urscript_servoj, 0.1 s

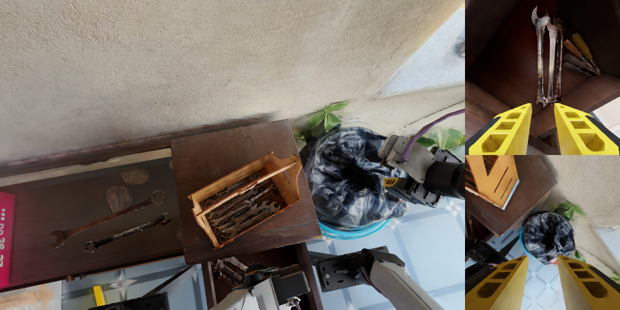R joints -22 65 80 -86 -15 -69, 205 -347 255, 38 12 -92, 72 -66 21, 40. L joints -85 110 69 -47 2 46, 23 -28 8, -3 -2 -100, -75 66 1, 30. Camera 141 6 758, 31 -6 -95, -19 -98 0
servoj([-0.3762, 1.1325, 1.3946, -1.5086, -0.2534, -1.2035]) # right
rq_move(147) # right
servoj([-1.4883, 1.9256, 1.1965, -0.8223, 0.0344, 0.8011]) # left
rq_move(175) # left

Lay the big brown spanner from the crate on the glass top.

servoj([-0.4097, 1.1876, 1.4053, -1.4632, -0.2535, -1.2008]) # right
servoj([-1.4998, 2.0362, 1.1525, -0.6204, 0.0694, 0.8055]) # left
rq_move(174) # left
